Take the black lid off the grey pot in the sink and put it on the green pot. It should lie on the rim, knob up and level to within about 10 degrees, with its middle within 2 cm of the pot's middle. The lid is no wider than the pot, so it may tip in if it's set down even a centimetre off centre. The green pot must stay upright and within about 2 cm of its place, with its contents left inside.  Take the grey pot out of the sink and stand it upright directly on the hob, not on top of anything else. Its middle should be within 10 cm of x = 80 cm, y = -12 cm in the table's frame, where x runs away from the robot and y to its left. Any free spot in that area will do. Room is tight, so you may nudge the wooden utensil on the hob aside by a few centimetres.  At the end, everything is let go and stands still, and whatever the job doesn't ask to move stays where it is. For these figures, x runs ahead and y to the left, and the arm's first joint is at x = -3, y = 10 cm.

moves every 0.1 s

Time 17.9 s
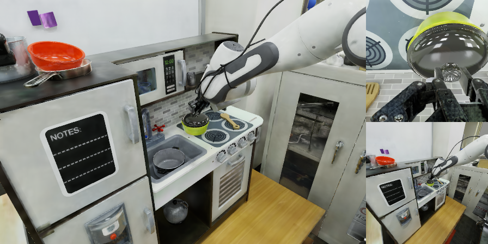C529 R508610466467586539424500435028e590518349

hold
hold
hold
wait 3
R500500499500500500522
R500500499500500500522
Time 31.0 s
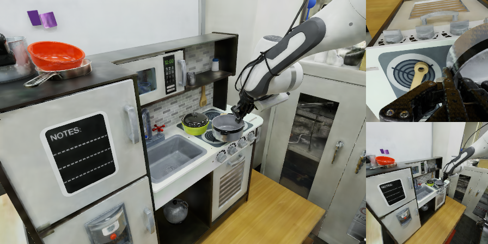C529 R552613452483595528417501445006e604497340

R497503520
R497503520
R497503517
R497502518
R497502518
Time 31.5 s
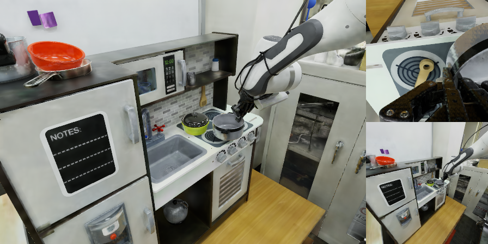C529 R553613455483595528417501445006e604499342

R497502516
R496501513
R495501511
R495501510
R495501509
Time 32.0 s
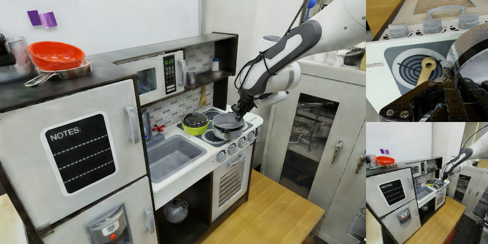C529 R553614457483595527417501445006e604500343

R496501509
R496500509
R497499509
R498498506
R499498503
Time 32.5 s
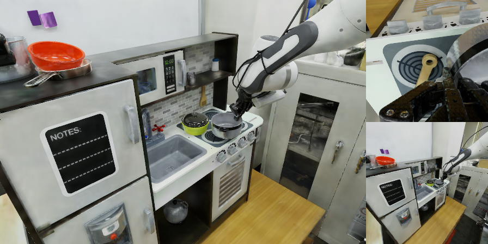C529 R552614459482595526417500445006e604502345

hold
R500499498
R500499498
R501499498
R501499498
R501499498
R501499498
R501499498
R501499498
R501499498
R500502504
R500505509
R500506512
R499509513
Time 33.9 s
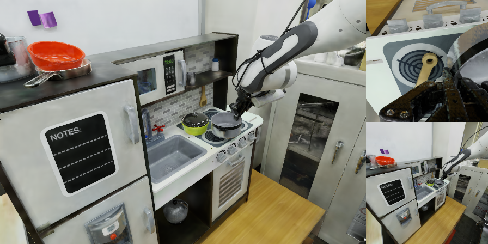C529 R552614460482595526417500445006e604503345

R499512514
R498514513
R498513511
R499513510
R499512510
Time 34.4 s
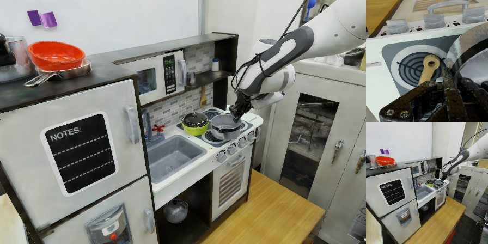C529 R552617461482595525417499445006e603505347

R499510509
R499508509
R499508509
R499506510
R499505510
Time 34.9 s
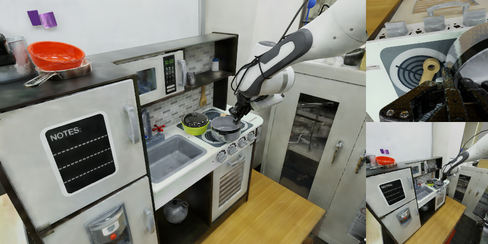C529 R552619461482595525417499445006e603506348

R499504510
R499504510
R499504510
R499504510
R499504509
R499503507
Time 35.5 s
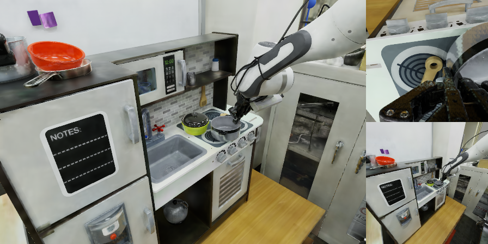C529 R552620463482595526417499445006e603507348

R498502504
R499502501
hold
R500502498
R500502498
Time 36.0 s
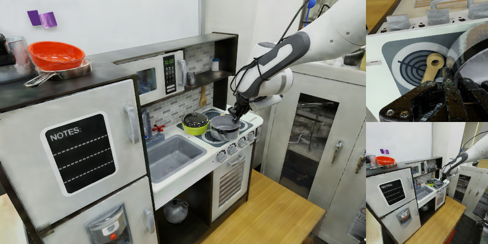C529 R552620464482595527417500445006e603508349

R500502498
R500502498
R501502498
R501502498
R501502498
R501502498
R501502498500500500526
R501502498500500500526
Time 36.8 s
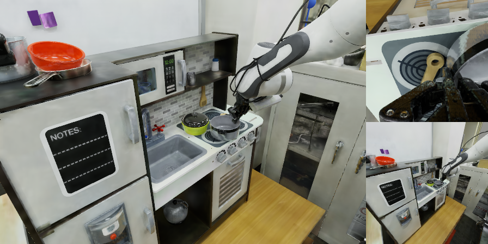C529 R552620464482595527417500445013e603508349

R501502498500500500526
R500499499500500500513
R500495500
R500493501
R500493500
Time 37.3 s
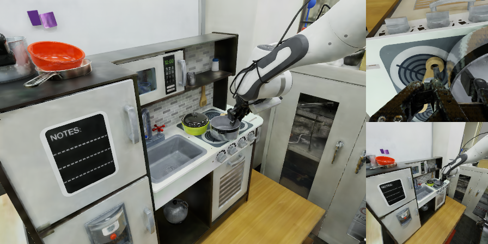C529 R551622463482595527417500445032e602509349

R501493500
R501494499
R501495499
R501496498
R503488494
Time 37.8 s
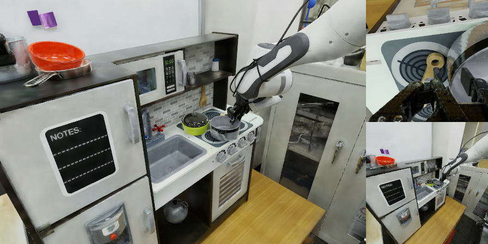C529 R551620464482594528417500445032e603508348

R505480491
R505466484499500500510
R506455477499500500510
R494450467501498502530
R482449459502496504521
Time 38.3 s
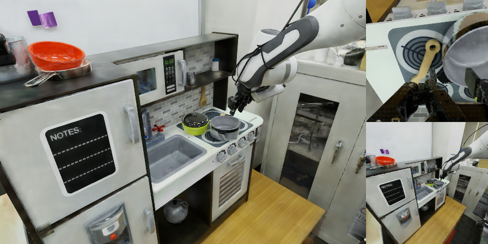C529 R550606461481593530417502444050e604500343

R473457456503495505534
R471464458504495505521
R477475466504496505522
R482482474503497504511
R488489482502498504510
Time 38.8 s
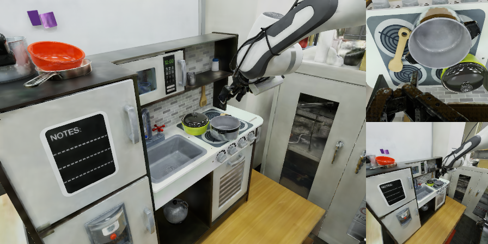C529 R541593449476591534421501439085e605489333

R492493488501499503500
R495497493
R497499496
R497500497
R497500498
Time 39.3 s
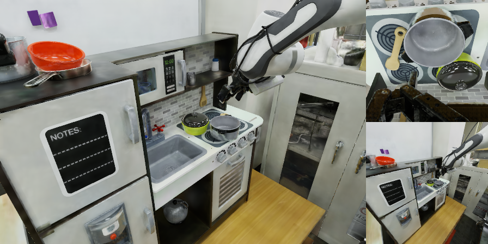C529 R540592448475591534421501439088e605488331

R497500498
R498499498
R498499498
hold
hold
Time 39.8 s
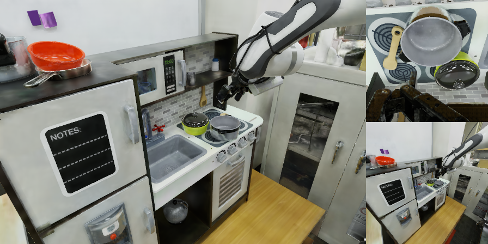C529 R539592447473590534421500438088e605488331

hold
hold
hold
hold
hold
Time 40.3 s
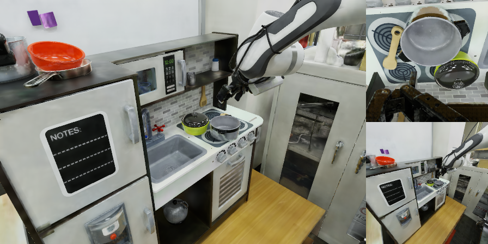C529 R539592447473590534421500438088e605488331

hold
hold
hold
hold
hold
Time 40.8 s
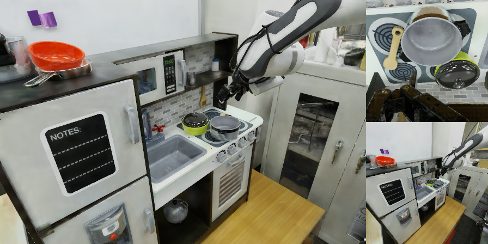C529 R539592447473590534421500438088e605488331

hold
hold
hold
hold
hold
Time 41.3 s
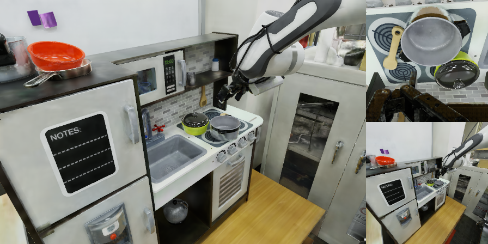C529 R539592447473590534421500438088e605488331

done
